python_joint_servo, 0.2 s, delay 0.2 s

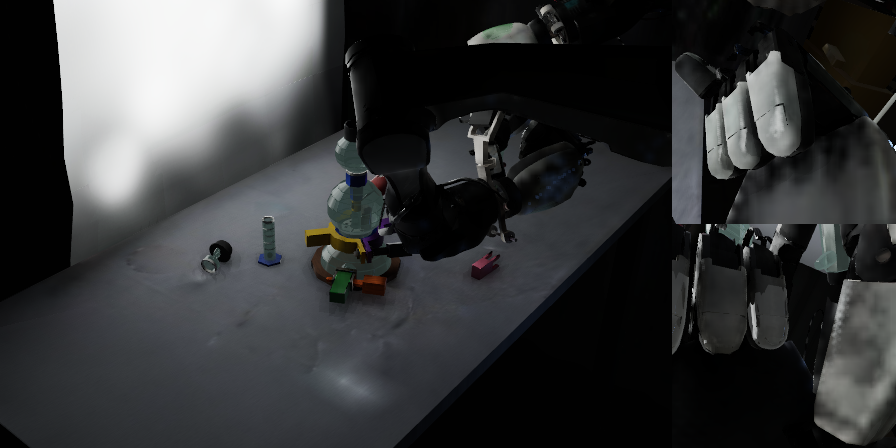R joints -5 -37 24 -25 -23 -50, 323 -88 213, -23 33 -92, -75 -66 -5, 15, tips 44 94 67, 45 52 72, 27 74 5, 40 74 -9, 51 73 -27. L joints 53 -57 44 72 -70 144, 242 -6 266, 58 -76 -30, -78 -62 7, 28, tips 36 -100 69, 35 -46 71, 12 -75 5, 24 -76 -10, 38 -77 -26. Camera -248 942 737, 56 -66 -51, -76 -65 0
right.servo_j([-0.095, -0.654, 0.423, -0.435, -0.400, -0.879])
right.gripper.move(0.015)
right.move_thumb(0.044, 0.094, 0.067)
right.move_index(0.045, 0.052, 0.072)
right.move_middle(0.027, 0.074, 0.005)
right.move_ring(0.040, 0.074, -0.009)
right.move_little(0.051, 0.073, -0.027)
left.servo_j([0.918, -0.988, 0.772, 1.249, -1.223, 2.506])
left.gripper.move(0.028)
left.move_thumb(0.036, -0.100, 0.069)
left.move_index(0.035, -0.046, 0.071)
left.move_middle(0.012, -0.075, 0.005)
left.move_ring(0.024, -0.076, -0.010)
left.move_little(0.038, -0.077, -0.026)

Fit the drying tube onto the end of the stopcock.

right.servo_j([-0.101, -0.649, 0.439, -0.425, -0.391, -0.903])
right.gripper.move(0.000)
left.servo_j([1.025, -1.000, 0.711, 1.068, -1.301, 2.479])
left.gripper.move(0.034)
left.move_thumb(0.036, -0.099, 0.069)
left.move_index(0.035, -0.046, 0.070)
